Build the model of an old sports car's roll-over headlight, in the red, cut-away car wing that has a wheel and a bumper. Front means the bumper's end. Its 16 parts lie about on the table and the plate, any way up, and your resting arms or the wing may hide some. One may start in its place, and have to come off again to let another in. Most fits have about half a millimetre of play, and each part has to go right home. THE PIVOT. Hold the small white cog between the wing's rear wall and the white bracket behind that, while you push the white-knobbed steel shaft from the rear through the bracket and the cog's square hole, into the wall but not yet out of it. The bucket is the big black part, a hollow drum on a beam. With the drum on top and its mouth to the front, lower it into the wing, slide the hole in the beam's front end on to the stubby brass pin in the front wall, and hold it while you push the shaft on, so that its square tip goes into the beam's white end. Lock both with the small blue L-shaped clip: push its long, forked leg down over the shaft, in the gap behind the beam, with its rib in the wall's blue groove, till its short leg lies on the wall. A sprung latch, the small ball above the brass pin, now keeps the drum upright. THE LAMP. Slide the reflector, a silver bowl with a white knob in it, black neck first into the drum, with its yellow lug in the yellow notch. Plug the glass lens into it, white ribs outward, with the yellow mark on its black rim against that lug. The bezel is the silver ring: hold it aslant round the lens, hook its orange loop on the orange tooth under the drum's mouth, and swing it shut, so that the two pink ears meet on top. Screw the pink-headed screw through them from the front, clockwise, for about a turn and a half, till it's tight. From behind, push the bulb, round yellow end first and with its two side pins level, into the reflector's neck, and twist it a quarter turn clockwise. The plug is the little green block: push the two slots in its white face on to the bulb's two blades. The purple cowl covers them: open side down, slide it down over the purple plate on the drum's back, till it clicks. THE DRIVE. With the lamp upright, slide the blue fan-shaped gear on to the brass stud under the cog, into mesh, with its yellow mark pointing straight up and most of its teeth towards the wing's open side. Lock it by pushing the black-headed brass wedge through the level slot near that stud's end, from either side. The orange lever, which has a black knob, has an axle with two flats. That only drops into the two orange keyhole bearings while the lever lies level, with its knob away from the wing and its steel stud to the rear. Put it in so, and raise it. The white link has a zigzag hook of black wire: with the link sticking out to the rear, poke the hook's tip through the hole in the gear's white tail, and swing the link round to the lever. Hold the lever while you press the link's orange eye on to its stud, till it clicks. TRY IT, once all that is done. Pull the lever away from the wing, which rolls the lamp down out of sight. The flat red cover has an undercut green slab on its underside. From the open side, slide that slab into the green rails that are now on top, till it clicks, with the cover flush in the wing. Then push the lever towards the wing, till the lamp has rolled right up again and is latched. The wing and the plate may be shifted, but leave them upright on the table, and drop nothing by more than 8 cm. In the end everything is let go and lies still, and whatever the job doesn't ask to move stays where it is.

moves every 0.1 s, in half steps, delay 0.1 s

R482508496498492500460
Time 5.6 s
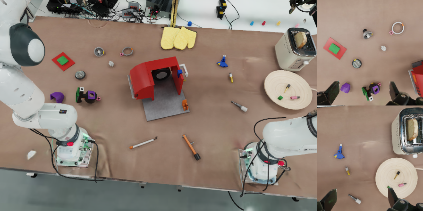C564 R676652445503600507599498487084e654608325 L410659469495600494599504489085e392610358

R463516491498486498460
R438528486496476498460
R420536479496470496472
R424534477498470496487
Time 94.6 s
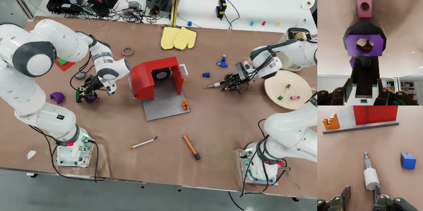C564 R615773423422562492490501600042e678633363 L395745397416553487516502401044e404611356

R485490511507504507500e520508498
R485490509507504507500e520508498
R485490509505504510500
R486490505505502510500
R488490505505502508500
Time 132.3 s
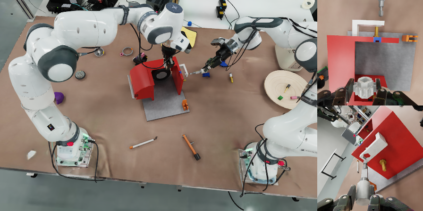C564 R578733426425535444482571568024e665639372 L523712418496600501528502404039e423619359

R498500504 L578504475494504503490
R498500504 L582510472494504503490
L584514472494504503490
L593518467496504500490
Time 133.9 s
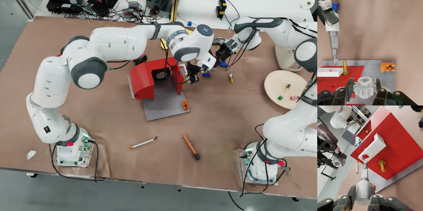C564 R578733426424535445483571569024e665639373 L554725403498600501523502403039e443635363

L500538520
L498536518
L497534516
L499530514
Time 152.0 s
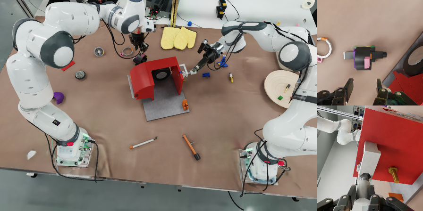C564 R562732423426513434495597524024e659653382 L481729459497600502576503435041e414619370

R500506502466498497490 L490490479497496494500
R500506504466496497490 L490490479497496494500
R500504504468496497490 L490490479498496496500
R500504504468496497490 L490490481498496496500
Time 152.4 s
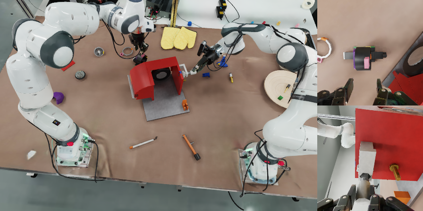C564 R562732423426506433498599511024e659657384 L482729459497600501576503435041e413619370

R500504502468496497490 L490490481498496496500
R502504502470496499490 L490490481498496496500
R502504502474496498490 L490490481498496496500
R502504502480496500490 L490490481498496496500
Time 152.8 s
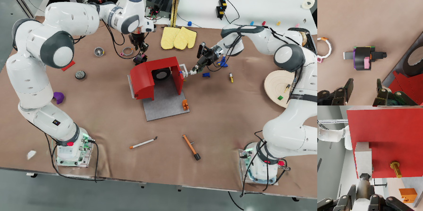C564 R562732423426500432500600500024e659661386 L482729459498600501576503435041e413619369

R502504502486496501490 L490490481
R502504502488496501490 L491492485
R502504502490496501490 L495496490
R504504504492498503490 L499498494
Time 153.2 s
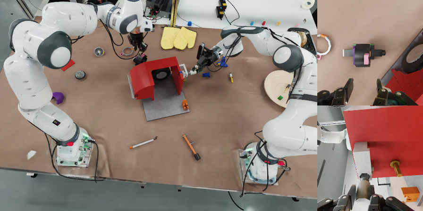C564 R562732423426498432501600497024e659662386 L480728457499600500577501437041e412618368

R506504503492498503490 L502502498
R508504503492498503490 L504502498
R513504505492498503490 L504502500
R513504505492498503490 L504502500
R511504505492498503490 L504502500
R511504505492498503490 L504502500
R508504503492498503490 L504502500
R508504503492498503490 L504502500
R508504503492498503490
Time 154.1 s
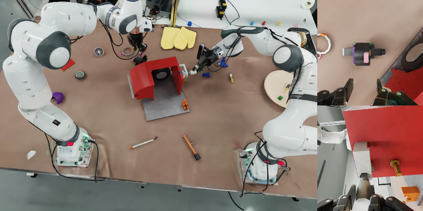C564 R562732423426498432501600496024e659662386 L480728456499600500578501437041e412617367

R508504503492498503490
R508504503492498503490
R508504503494498503490
R504504504
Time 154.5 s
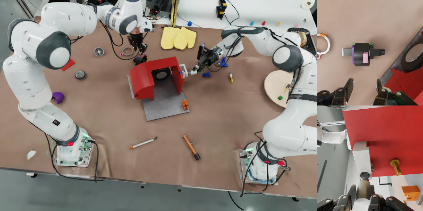C564 R563733423427496432500600494024e659663386 L480728456499600500578501437041e412617367

R500504502
R498502502
hold
hold
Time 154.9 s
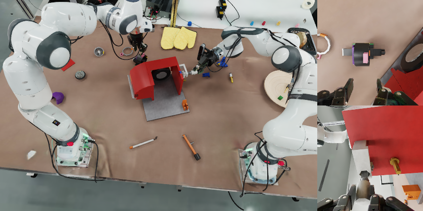C564 R563733423427495432499600493024e659665387 L480728456499600501578501437041e412618367

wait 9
L507510511500500500495
L514518521500500500495
L525534536500500498495
L533546547
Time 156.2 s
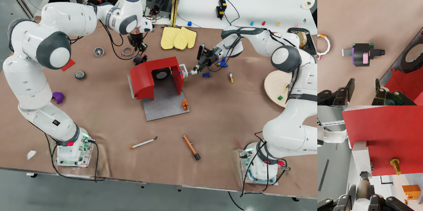C564 R563733423427495432500600493024e659665387 L481728457499600501577501437036e412618368

L535546549
L530552545
L526550538
L521546530
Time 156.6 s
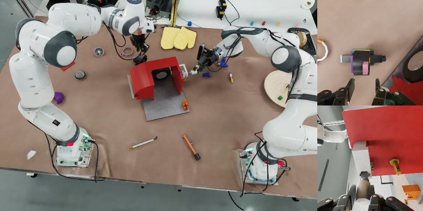C564 R563733423427495432500600493024e659665387 L484735461500600501577500437036e415621373

L517540527
L514530523
L512524519
L510524517
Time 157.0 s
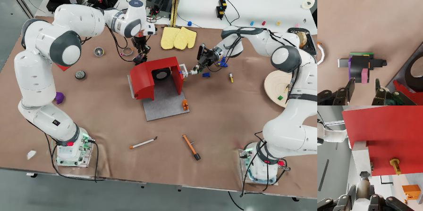C564 R563733423427495432500600493024e659665387 L485739462500600500577500437036e417624375

L507524515
L507528515
L507526515
L507522513
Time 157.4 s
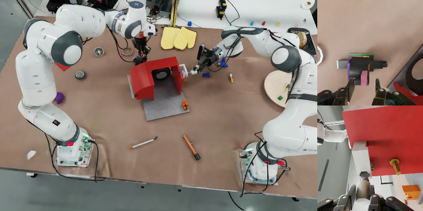C564 R563733423427495432500600493024e659665387 L485741463500600500577500437036e418624376

L505516514
L505512514
L505510514
L505510514
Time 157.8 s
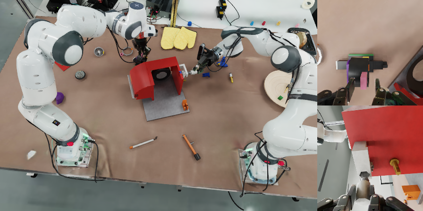C564 R563733423427495432500600493024e659665387 L485742463500600500577500437036e418625377

L505510514
L505510514
L505508512
L503504508
L498500504
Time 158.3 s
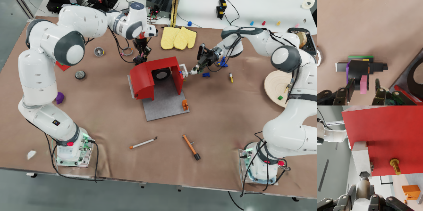C564 R563733423427495432500600493024e659665387 L486744464501600500577500437036e419626378

L496498502
L496496498
L494496499
L494496499
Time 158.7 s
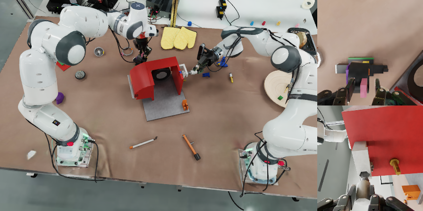C564 R563733423427495432500600493024e659665387 L487744465501600500577500437036e419627378

L494496497
L494496497
L494496497
L494496497
L494496497
L494496497
L494496497
L494496497
L494496497
L496496496
L496496496
L497496494
L497496494
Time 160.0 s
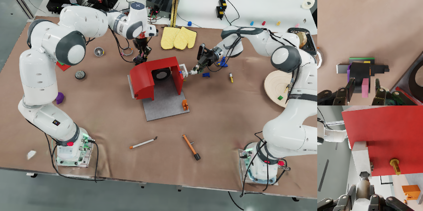C564 R563733423427495432500600493024e659665387 L486744465500600501577500436036e419627379

L497496494
L497496494
L497496494
L497496494
L497496494
L497496494
L497496494
L498496496
L498498496
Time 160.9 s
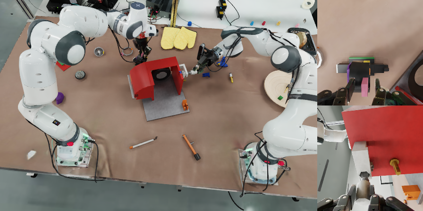C564 R563733423427495432500600493024e659665387 L486743465500600500577500436036e419627378

hold
hold
L498502498
L498502498
L498502498498500500464
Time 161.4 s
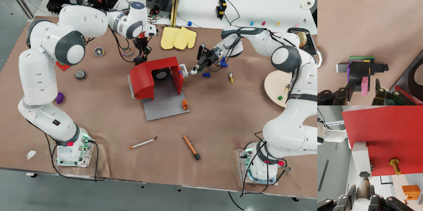C564 R563733423427495432500600493024e659665387 L486743465500600500577500436036e419627378

L498502498498500500464
L498484498498500500466
L500466500500500500481
L502436502500500500490
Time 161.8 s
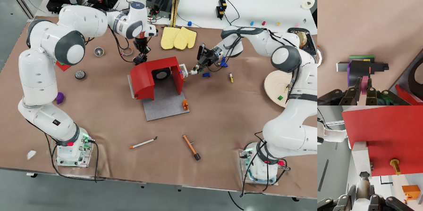C564 R563733423427495432500600494024e659665387 L486743464499600499577500436010e418626378

L504408504502500498490
L505398506502500498490
L507398507
L507428505
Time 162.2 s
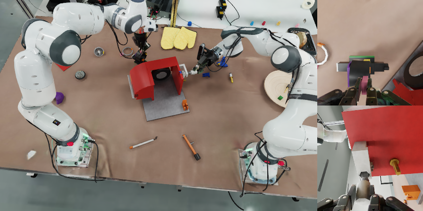C564 R563733423427495432500600494024e659665387 L485732464499600500577500436010e417623375

L509460507
L509486507
L511500509
L511502509
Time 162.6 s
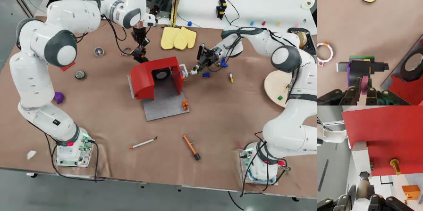C564 R563733423427495432500600494024e659665387 L485725463499600500577501436010e415621373

L511502509
L511502509
L511502509
L511502509
L511502509
L511502509
L511502509
L511502509
L511502507
L509502505
L506502501
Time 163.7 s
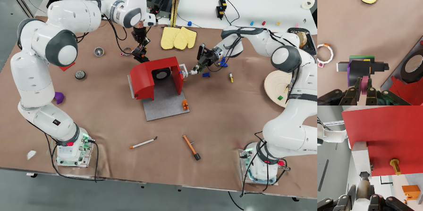C564 R563733423427495432500600494024e659665387 L485725464500600500577501436010e415622373

hold
hold
L500498496
L500498496
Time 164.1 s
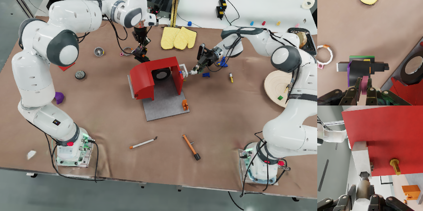C564 R563733423427495432500600493024e659665387 L486726465500600500577500436010e416622374

L500498496
L500498496
L500498496
L498498496
L498498496
L498498498
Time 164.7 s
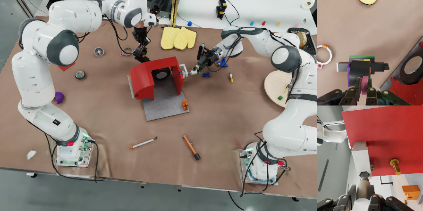C564 R563733423427495432500600493024e659665387 L486726465500600500577500436010e416622374

L498498498
L498476496500504502490
L498454496500510502490
L499414492502518504490
L501384488502524504490
L502356480505532506490
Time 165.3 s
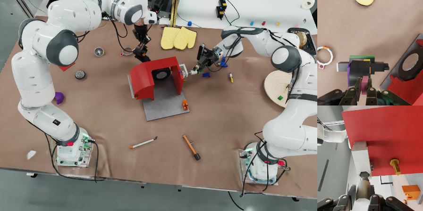C564 R563733423427495432500600493024e659665387 L487720464500600499574500432010e415622373

L502342474507536507490
L503340466507540509490
L502342462509544511490
L508350455511546511490
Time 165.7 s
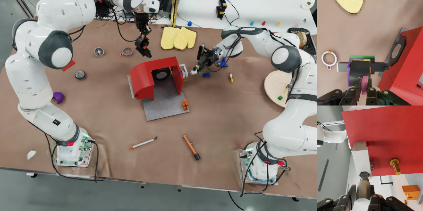C564 R563733423427495432500600493024e659665387 L490695458499600499557500418010e413618368

L513356451511546511490
L519366440511548511490
L524372432511550511490
L529382423511552511490
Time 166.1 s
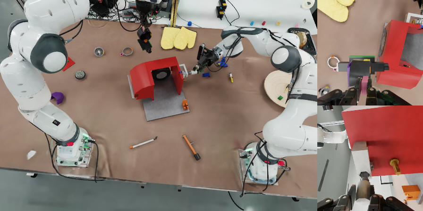C564 R563733423427495432500600493024e659665387 L493676449497600501538502407010e412616363

L532392417511552511490
L531414421511548509490
L527434427511544509490
L522450438511538507490
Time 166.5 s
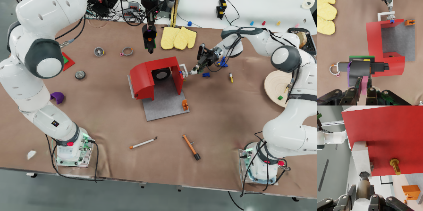C564 R563733423427495432500600493024e659665387 L501659433496600503509504400010e413614358

L523464440511536507490
L522470438511536507490
L521476440511534507490
L522486436511536507490
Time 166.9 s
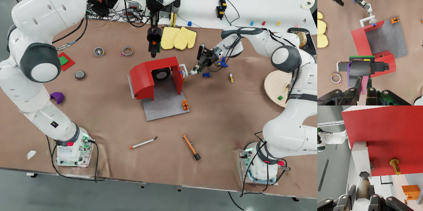C564 R563733423427495432500600493024e659665387 L506654422497600504491504400010e413613355

L522496434509538505490
L519504442509534505490
L517520440509534505490
L516532438508536503490
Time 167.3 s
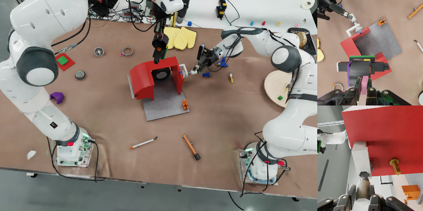C564 R563733423427495432500600493024e659665387 L512653411497600504472503404010e414613352

L515536442508534503490
L517548444508534501490
L517558446508534499490
L517564450506534497490
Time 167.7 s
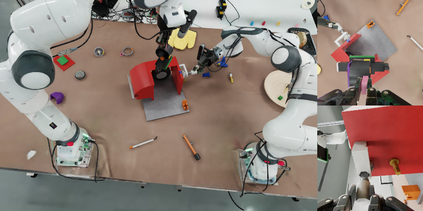C564 R563733423427495432500600493024e659665387 L516658401495600504454502411010e413612349

L514574453506534495490
L512580455504532496490
L508586457504532496490
L501564470504522496490
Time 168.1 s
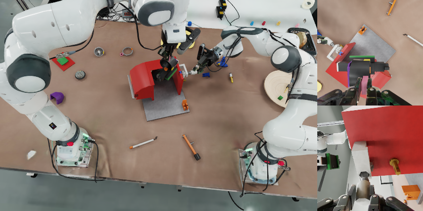C564 R563733423427495432500600493024e659665387 L520670392497600504437501423010e412611346

L500568476504522496490
L500572480504522496490
L502584480504524496490
L500570482504520496490
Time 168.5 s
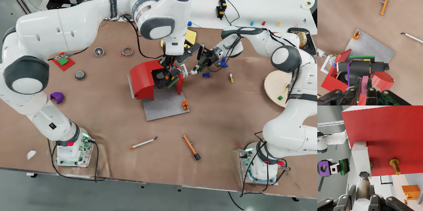C564 R563733423427495432500600493024e659665387 L521679389497600503429500430010e411611345

L499576484504520496490
L499574486502518496490
L499574488502518496490
L499568490502516496490
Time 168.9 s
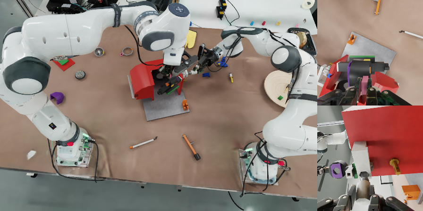C564 R563733423427495432500600493024e659665387 L522690386497600502421499438010e411611345

L501554494504512496490
L504544496503510494490
L504538498503508494490
L504536500502506496490
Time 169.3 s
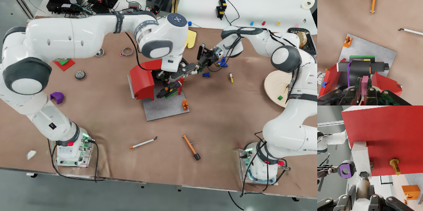C564 R563733423427495432500600493024e659665387 L522698385498600502417499444010e412611345

L504532500502506496490
L504530500502506496490
L508530501502504496490
L508530501502504496490
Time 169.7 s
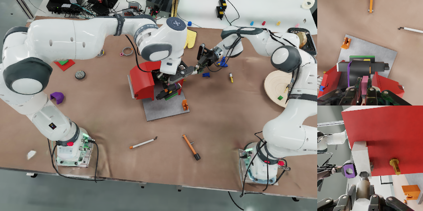C564 R563733423427495432500600493024e659665387 L521702384498600501416499446010e412611345

L508530501502504496490
L508524501502504496490
L506518501
L506514501
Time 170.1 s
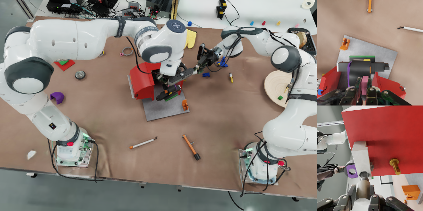C564 R563733423427495432500600493024e659665387 L521704384498600501415498448010e412611346

L506510501503500494490
L506510501503500494490
L506510501
L504508502
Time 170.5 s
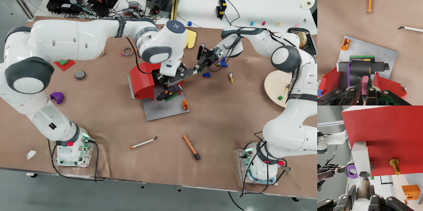C564 R563733423427495432500600493024e659665387 L522705384498600501415499448010e412611346

L504508502
L504508502
L504508502
L504508502
L500506500
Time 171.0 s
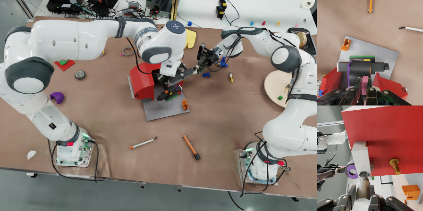C564 R563733423427495432500600493024e659665387 L522705385499600501415500448010e412611346

hold
hold
L496496500
L496494500
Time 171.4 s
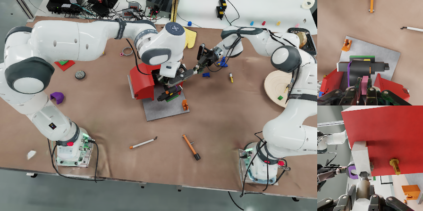C564 R563733423427495432500600493024e659665387 L523706385500600502414501448010e412611346

L496494500
L496494500
L496494500
L496494500
L496494500
L496496500
L496498500
L496502500
hold
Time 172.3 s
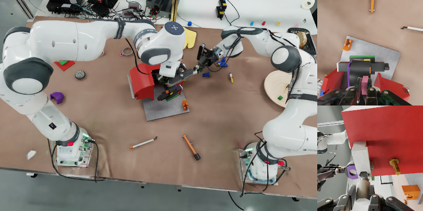C564 R563733423427495432500600493024e659665387 L522705385500600502415502448010e412611345

hold
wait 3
L501500506
L499500514
L496500526
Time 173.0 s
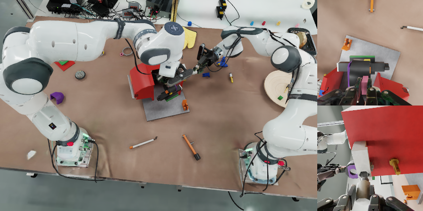C564 R563733423427495432500600493024e659665387 L522706385500600502415501448010e412611345

L495500537
L492500549
L493500555
L499498554500502498490
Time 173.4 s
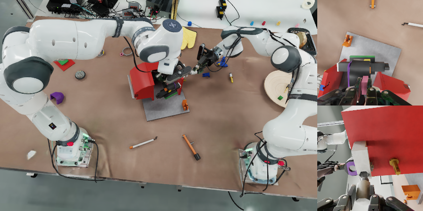C564 R563733423427495432500600493024e659665387 L520706389500600503415502448010e411611346

L507498552
L516496545500506496490
L524496540500508496490
L527498536500508496490
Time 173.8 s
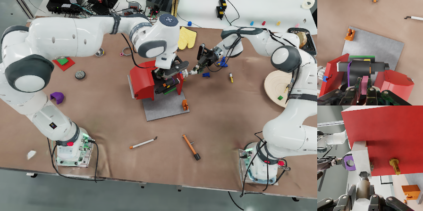C564 R563733423427495432500600493024e659665387 L519705396502600504414504449010e411611347

L529502531498506498490
L526506526
L526508520
L524510516
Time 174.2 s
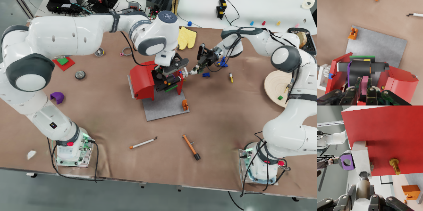C564 R563733423427495432500600493024e659665387 L520704399504600504413505451010e411611347

L521510514
L518508520498506502490
L517508527498510502490
L513508537498516502490
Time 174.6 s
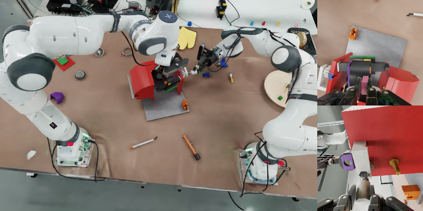C564 R563733423427495432500600493024e659665387 L520704399504600504412505452010e411611348

L512508545498520502490
L509508551498524502490
L507508556498526502490
L510506545498520502490
